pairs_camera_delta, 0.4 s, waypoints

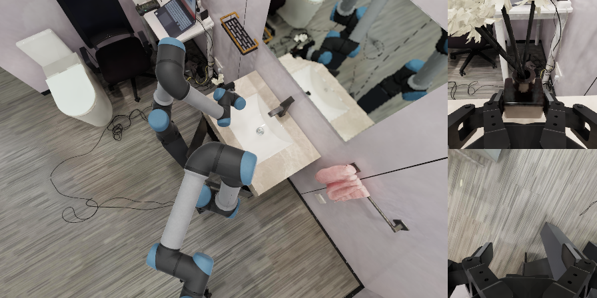R -116 587 911, 0 30 95, -81 -56 18, 85. L -16 -421 1445, -40 -53 75, 88 -46 14, 44. Camera 1848, 0 -30 -96

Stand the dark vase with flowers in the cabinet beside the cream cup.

R: position x=+0 y=+0 z=+0 rotation rx=+0.1 ry=+0.0 rz=+0.1 grip=+1 | L: position x=-75 y=+123 z=-44 rotation rx=-0.1 ry=+0.0 rz=-1.1 grip=-20
